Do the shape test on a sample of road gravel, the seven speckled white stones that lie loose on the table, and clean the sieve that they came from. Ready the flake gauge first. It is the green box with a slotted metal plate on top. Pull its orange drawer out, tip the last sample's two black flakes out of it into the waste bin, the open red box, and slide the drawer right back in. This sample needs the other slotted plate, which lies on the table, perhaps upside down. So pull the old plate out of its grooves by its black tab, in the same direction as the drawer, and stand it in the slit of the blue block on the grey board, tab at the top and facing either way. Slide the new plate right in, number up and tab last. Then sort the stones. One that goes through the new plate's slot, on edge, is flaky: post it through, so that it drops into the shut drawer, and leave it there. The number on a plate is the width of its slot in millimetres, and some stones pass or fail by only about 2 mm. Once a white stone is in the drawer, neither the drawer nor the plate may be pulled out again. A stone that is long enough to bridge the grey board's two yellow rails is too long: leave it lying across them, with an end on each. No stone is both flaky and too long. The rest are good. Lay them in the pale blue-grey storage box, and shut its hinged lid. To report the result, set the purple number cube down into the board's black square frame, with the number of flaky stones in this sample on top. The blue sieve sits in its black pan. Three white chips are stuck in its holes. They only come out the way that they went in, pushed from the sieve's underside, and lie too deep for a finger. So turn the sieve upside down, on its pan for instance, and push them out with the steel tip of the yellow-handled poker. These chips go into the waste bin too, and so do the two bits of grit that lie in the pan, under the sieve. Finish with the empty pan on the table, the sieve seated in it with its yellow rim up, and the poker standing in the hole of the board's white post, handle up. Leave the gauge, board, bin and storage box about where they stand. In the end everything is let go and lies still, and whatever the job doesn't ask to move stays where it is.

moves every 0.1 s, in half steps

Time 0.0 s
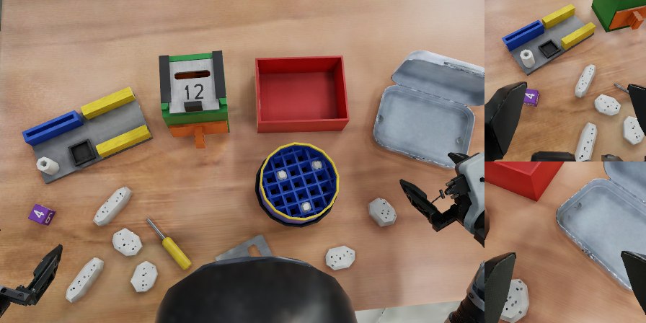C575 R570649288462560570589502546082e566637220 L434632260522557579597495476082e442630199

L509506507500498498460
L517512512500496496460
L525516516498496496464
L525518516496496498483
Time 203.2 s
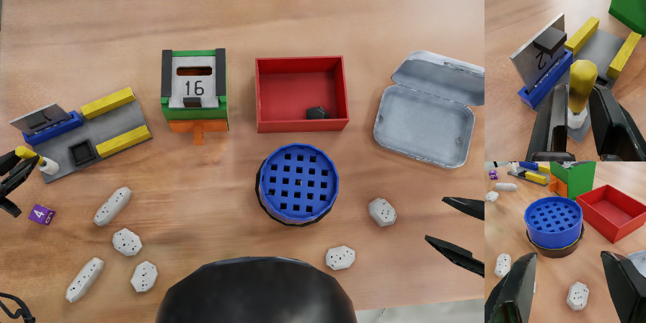C575 R561628266419535547552504585049e584599202 L421651293546546576585500448016e431623223

hold
hold
L502500500500498500514
L500500500500498500513
R488504503502496500474 L499496494500500500511
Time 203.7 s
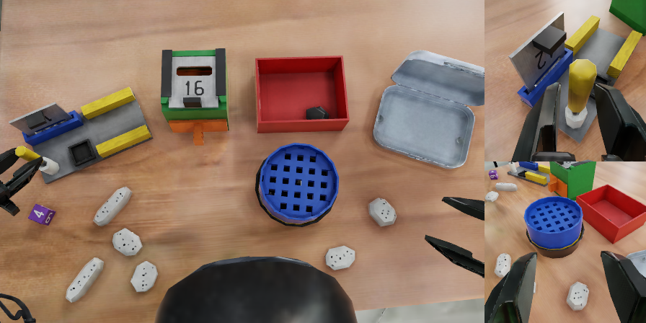C575 R561628266419535547552504585044e585599202 L421651293545546576586501448027e431623222

R478506504502492502474 L495492489
R467510505502488502485 L491490485
R463512505502486502500 L491486485
R472510503500490502500 L493486489
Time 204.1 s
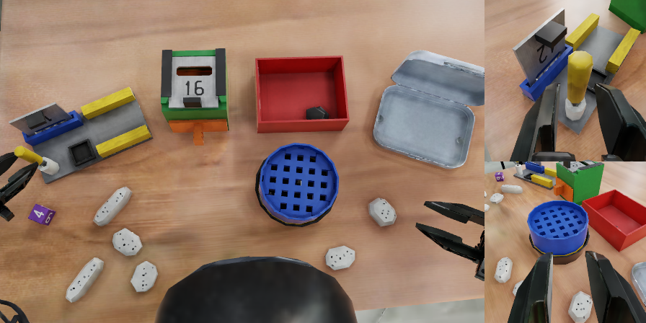C575 R557629268416533544547503588024e585600204 L420651290545546576586500449027e431623221

R472510501500490502500 L497486490
R468510501500488500500 L497488486504504500500
R464512503500486500500 L498488482504508500500
R464512503500486500500 L498486482506508503500
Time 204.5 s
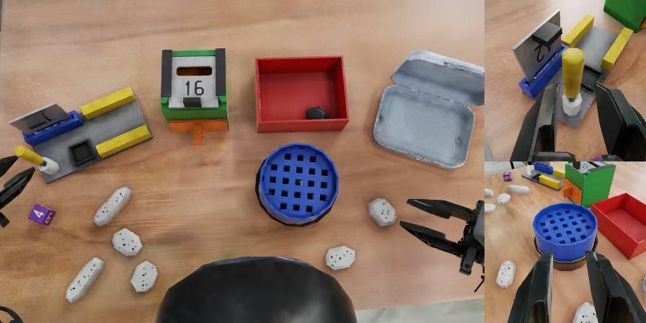C575 R552631268414533539542503591024e586602206 L419649288547545576584501446027e430622220

R464512503500486500500 L496488480504506502500
R462512502500486500500 L496486480504506502500
R466512501500486500500 L498486484504506502500
R466512499498486498500 L502488482504508502500
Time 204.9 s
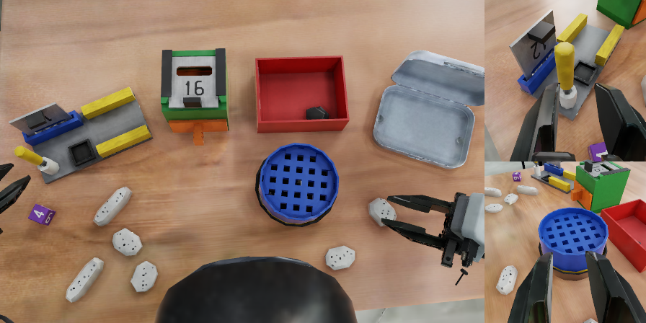C575 R547632269411532533535503594024e587603210 L419648285550545574582503443027e430621218

R466514497498486496500 L504492478504512502500
R464514497498484496500 L508492477506514505500
R462514498498484496500 L506492476506514505500
R462514498497484494500 L508494477506512503500
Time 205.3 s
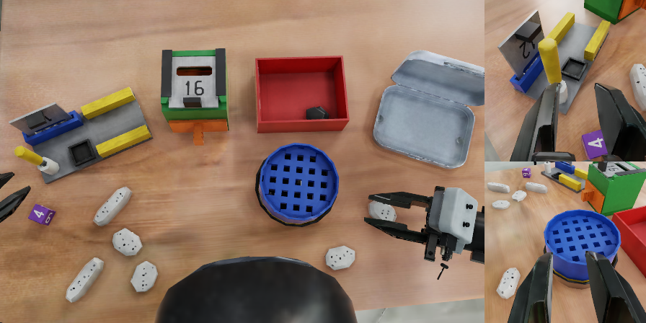C575 R542634270409534525528502596024e588604214 L420647281554545571577506437027e430621216

R468514495496486496500 L508494481506510501500e495486487
R470514495497486494500 L512496477504510500500e496484482
R470514495499486492500 L519496474504512500500
R469514493499486490500 L522496476506514499500
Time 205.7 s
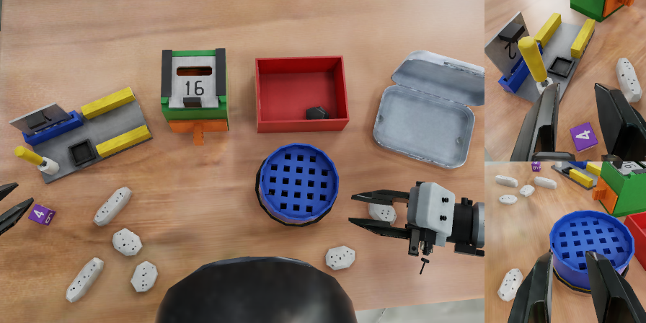C575 R537636270409538518521502598024e588604218 L423647277559544568573508432027e430619213

R469514493499486492500 L523492474506514499500
R469514493499486492500 L521494474506512499500
R473512493499486492500 L518494476504510500500
R477512492499488490500 L520494480506510499500e498486480
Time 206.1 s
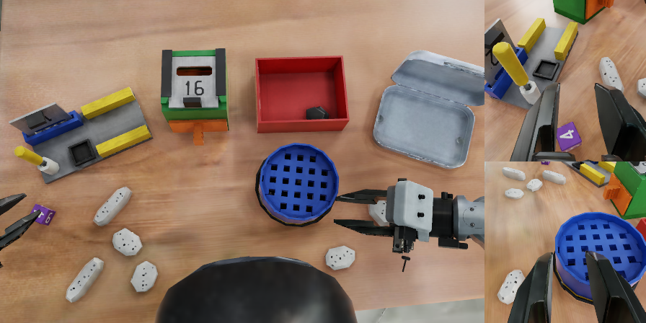C575 R532638270410542512514502599024e589605222 L426647272563542565568510427027e430619210

R479512492499488490500 L522494478504510496500e498482478
R479512492499488488500 L526496476504510496500
R478512494499488488500 L526494476505508494500
R479512492499488488500 L526494476504508496500
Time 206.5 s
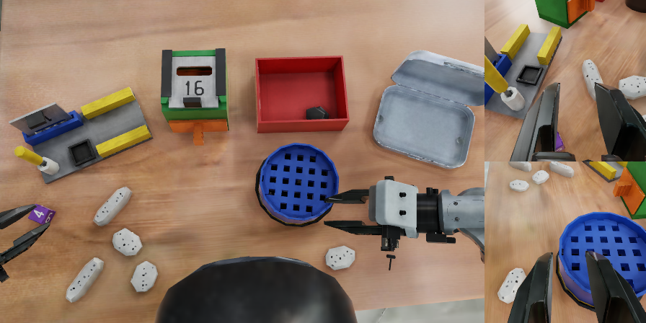C575 R529639269412547507508501600024e589604225 L430647268568540561563510423027e430618207

R479512492501490488500 L524492476504508496500
R485510493501492492500 L518494484504506496500
R486508495501492490500 L516492483502506496500
R486508495501492490500 L518490482502506496500e497478486
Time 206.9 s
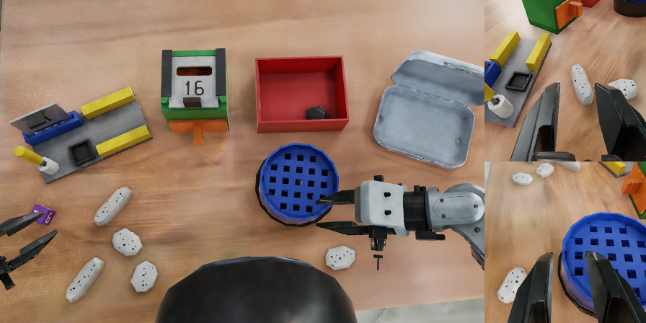C575 R527641269414551503504501600024e588604228 L434646265571538559560510421028e431617204

R484510494501490486500 L522488476503508494500e498472482
R485510493501490486500 L524488476503508494500
R487510493502490484500 L524488476503506492500
R489510493501492486500 L520490478503506494500
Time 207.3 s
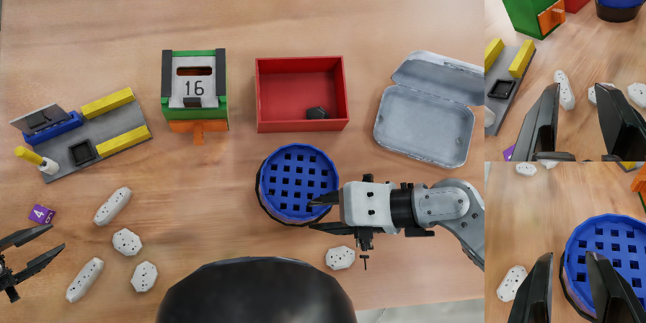C575 R524642268418557500500500600024e588604231 L438644261575536555556509418028e431613201

R492510495501492486500 L516486481503506494523
R494508495501494486500 L516484481502506496523
R496506496501494486500 L514484479500506496513e497474490
R498506496501494486500 L514484481500506496500e497472492
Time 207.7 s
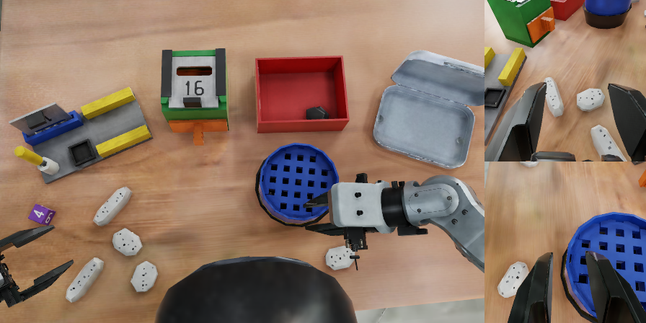C575 R523643268422563497497500600024e588604233 L441642257579534552552508415050e431611199

R498504498501494488500 L511486485501504494500
R498504498503496488500 L511488487503502494500
R498504498503496488500 L509490487500502496500
R498504498503496490500 L507490487500502496500
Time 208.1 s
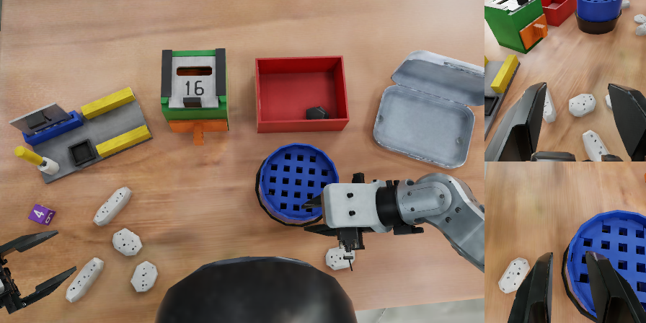C575 R523643268426567496495500600024e587603235 L443640256581532550550508414050e431609198

R500502500503496490500 L505490488e496478498
R502502498503496490500 L505490488500500496500e496476500
R504500500503496490500 L505492488
R504500500503498492500 L503492492500500496500
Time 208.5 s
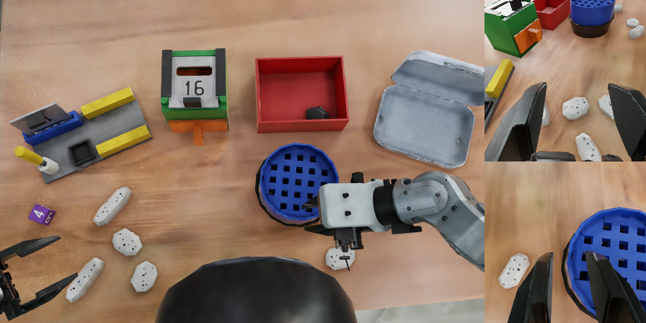C575 R524644268429570496494500600024e587602237 L444639254582531548548508413050e431606198

R504500500503498492500 L503492492
R502500500503498492500 L501492492
R502498500503496492500 L503494492500500498500
R502498500503498492500 L501494494
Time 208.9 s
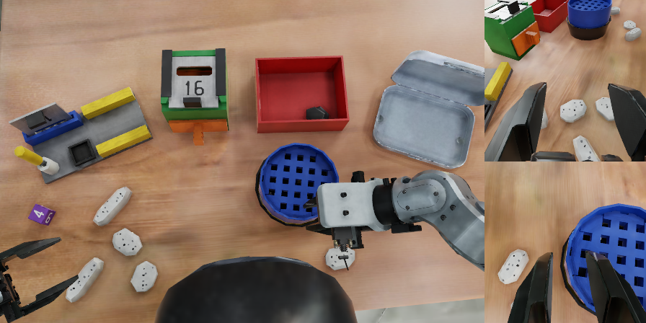C575 R524644268432573496494500600024e587602237 L445638253583531547547508412050e431604197

R504500500503498492500 L501494492500500498500e495482506
R502500500501498494500 L501494492498500498500e495478506
R502498500501496494500 L503496492
R502498500501498494500 L501494494500498496500
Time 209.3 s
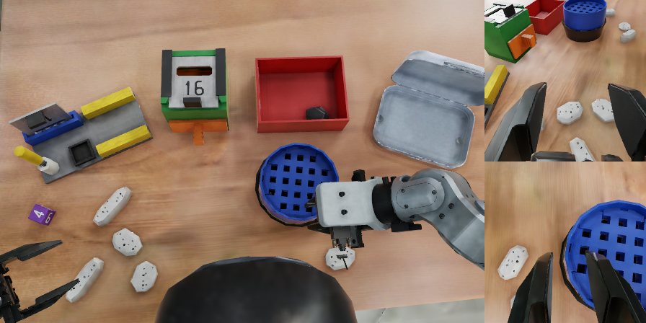C575 R525644268434575496494500600024e587601238 L446637252584530545545507411050e430602198

R502500498503498494500 L501494492
R502500498503498494500 L501494492
R502498500503496494500 L501496492498500498500
L499498494e498488504
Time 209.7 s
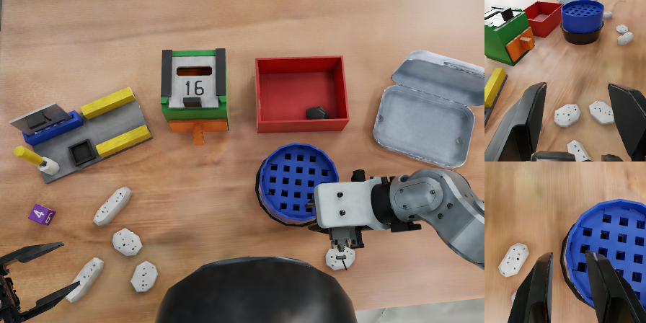C575 R525644268436576496493500600024e587601239 L447636251585529544544507411050e430601198

L496500496e498488504
L496502496
L494502497
L496502496
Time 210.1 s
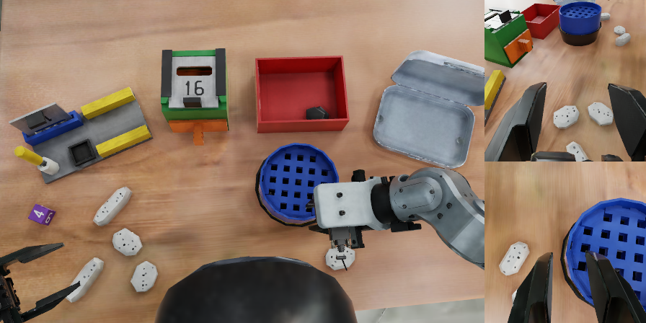C575 R525644268436577495493500600024e587601239 L447635251585529544544507410050e430600198

L496502498
hold
hold
hold
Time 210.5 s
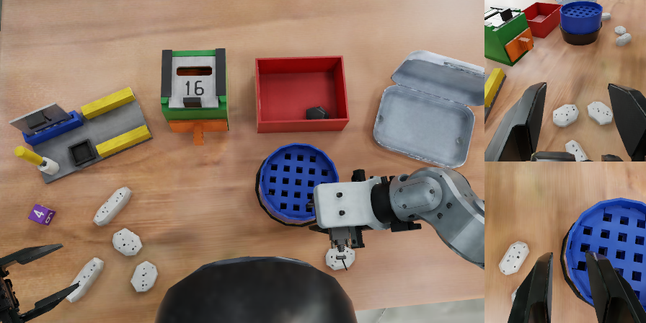C575 R525644268437577495492500600024e587601239 L446635251585529544544506411050e430600198

hold
R496510498
R494520497500502498500
R490530499
R488534499
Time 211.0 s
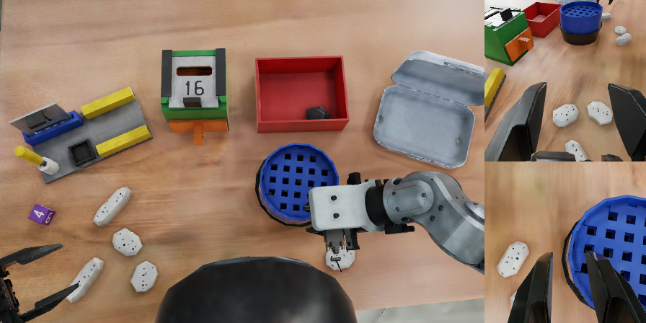C575 R524647267437578495492500600024e586603240 L446636251585529544545506411050e430600198

R488534499
R492532501
R496522502500500498476
R498512502500500500476
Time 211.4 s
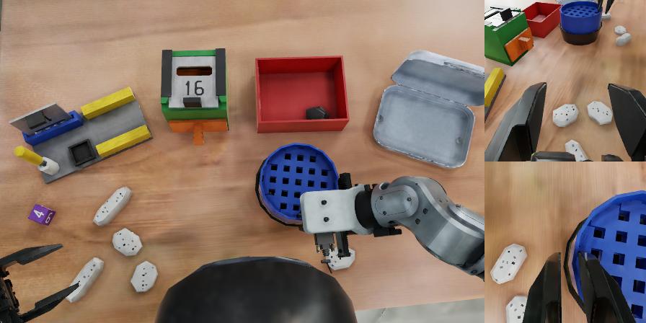C575 R523651267438578495492500600008e585606241 L446636251585529544545506411050e430600198

R500504502500500500488
hold
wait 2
R500492500
R500480500
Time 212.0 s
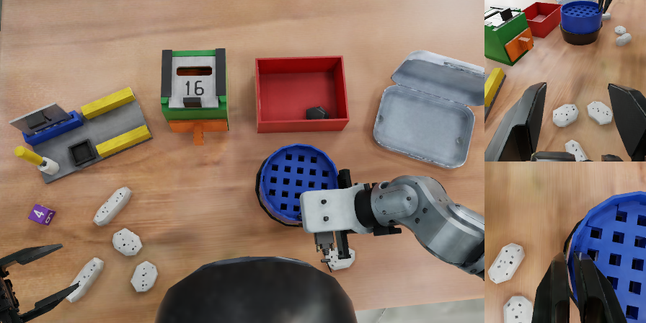C575 R523651268438578496492500600004e585606241 L446636251585529544545506411050e430600198

R500462500
R496446500
R494460499
R494478497
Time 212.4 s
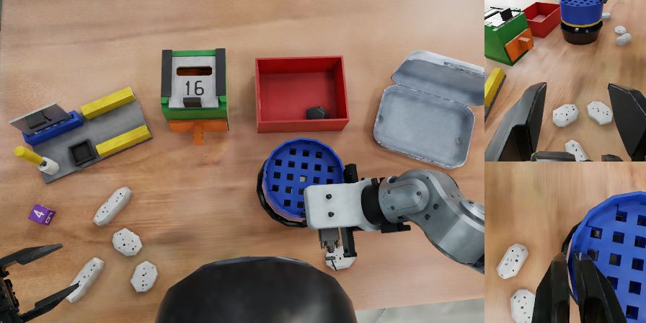C575 R523645268439579496493500600004e586603241 L446636251585529544545506411050e430600198

R494492497
R496494500
R496496502
R496494502
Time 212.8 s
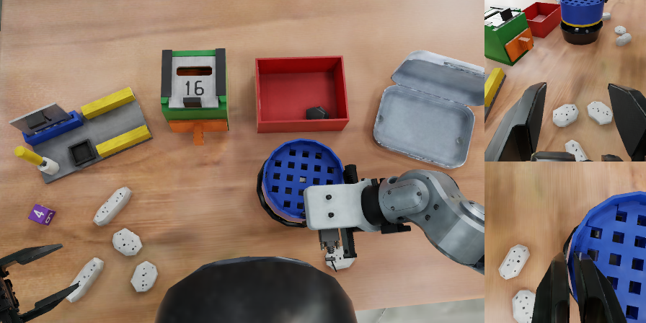C575 R523645267438579495493500600004e586603241 L446636251585529544545506411050e430600198

R496496502e502490500
R498496500
hold
hold
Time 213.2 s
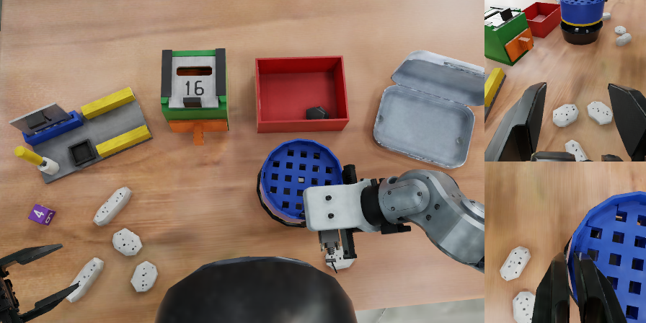C575 R523644267438578495492500600004e586602242 L446636251585529544545506411050e430600198

hold
hold
hold
hold
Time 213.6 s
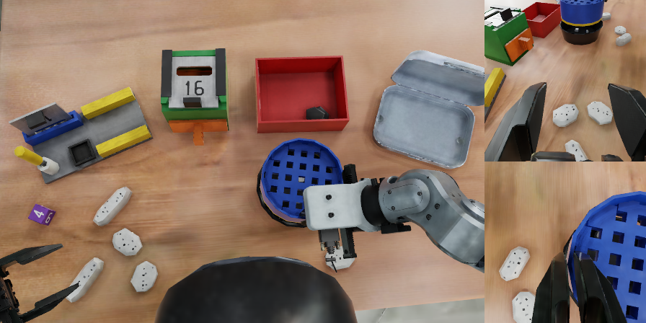C575 R523644267438578495492500600004e586602242 L446636251585529544545506411050e430600198

hold
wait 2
R490494503499502506496 L509500507504498498475
R481486508497504510496 L517500514511496495475
R473480509495504514496 L525502516513498493485
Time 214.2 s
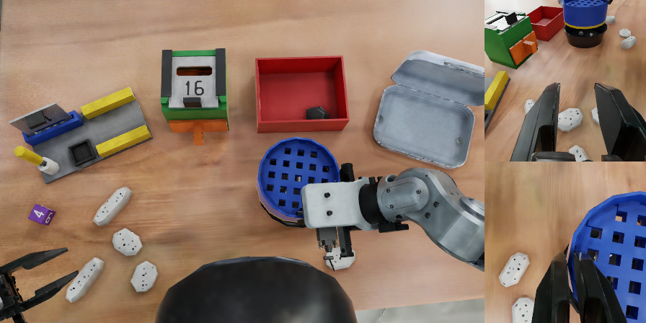C575 R521643268435576495493501600004e585602242 L448635253584526547547509412026e430601198

R479484508497504512496 L521504512509500495500
R483488506495504512496 L523504512508500497500
R483488506495504512496 L525502514510498497500
R479484508494504516496 L531502517515498495500
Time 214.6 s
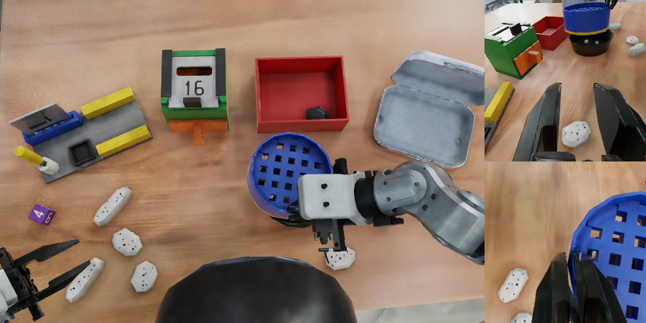C575 R517641269430571494495503600004e584604244 L451635256584520550549513414025e430604198

R481484508496504516496 L530502519515500493500
R481482508496504516496 L530502519513500493500
R483484506497502514496 L525504512509500495500
R485486505497502514496 L525504510508500497500
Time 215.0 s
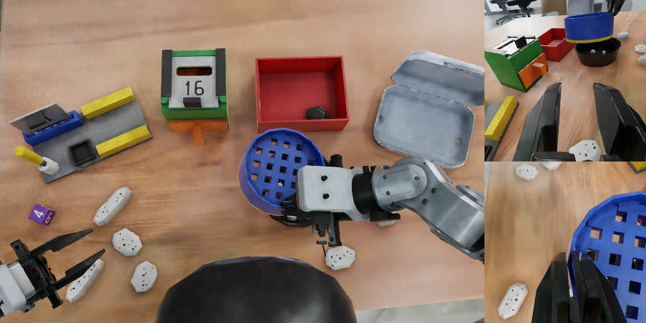C575 R515639270424565494497506600004e584606244 L455636259584513553551518416025e431608199

R487488505499504514496 L527502515510500497500
R488486503497504514496 L531500517510500497500
R488486503497504514496 L532500519510500497500
R487484505497502514496 L532500519510500497500
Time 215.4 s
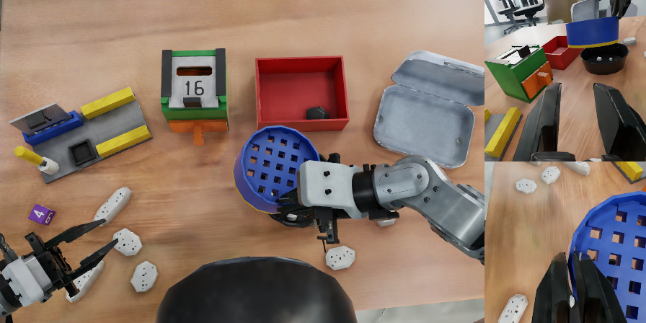C575 R513637271420560495499508600004e584608244 L459635263583507555553522418025e431611199

R490486503496502516496 L532502519511500495500
R490486503499502514496 L529502513508502497500
R492488501499502512496 L529502513508502497500
R492486501499502512496 L529500515508502499500
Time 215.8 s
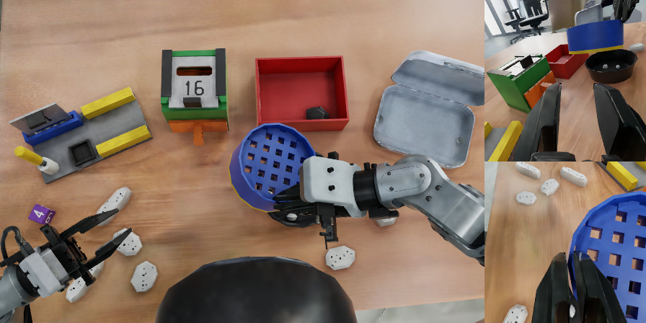C575 R512636271416554496501509600004e584609243 L463635266583502556554526420025e432615201

R492488501497504514496 L532500519508500497500
R492486503496504516496 L532500519506500499500
R492486503496504516496 L534500519508500499500
R494486503497502514496 L535498517508502499500
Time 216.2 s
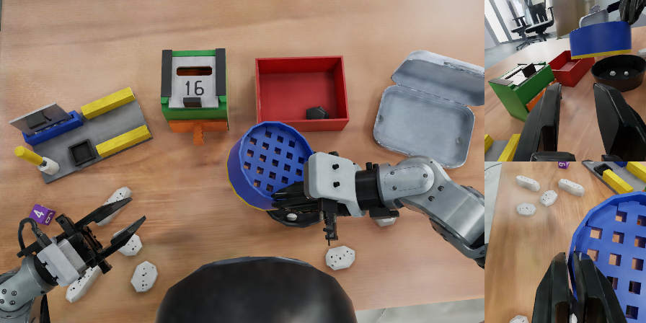C575 R511635272412548497503512599004e584611241 L468635270581498558556529423025e433619202

R494486501497502512496 L531500515508502499500
R494486501497502514496 L531500515506502499500
R494488499497504514496 L531500517506502499500
R494488499496504516496 L532498519506502499500
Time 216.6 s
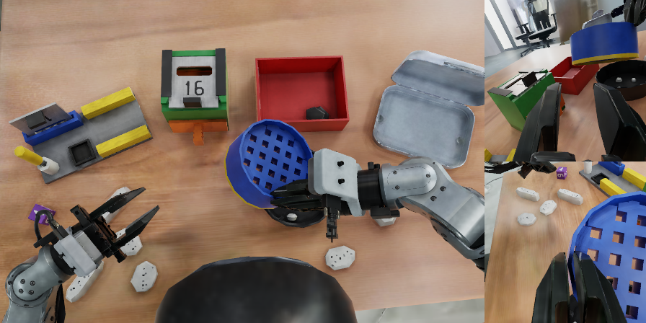C575 R511634273410543498505515599004e584612240 L472635274581494558557532424025e434623204

R494486499497504514496 L532500519506502501500
R494486501497504514496e503502492 L534500519506502501500
R494486501497504514496 L534498519506504501500
R496490500497504512496 L529498515506504501500
